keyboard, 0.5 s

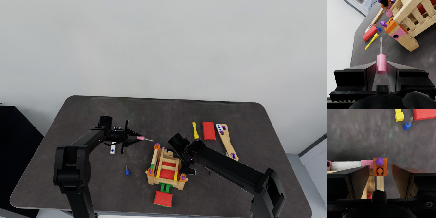R 122 772 397, 10 86 49, 98 -1 -18, 38. L -110 771 472, 91 38 17, -18 73 -66, 17. Camera 886, 1 75 66, 100 -2 0

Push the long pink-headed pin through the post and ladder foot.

L> a6 f20 s13 k1 q1 x17
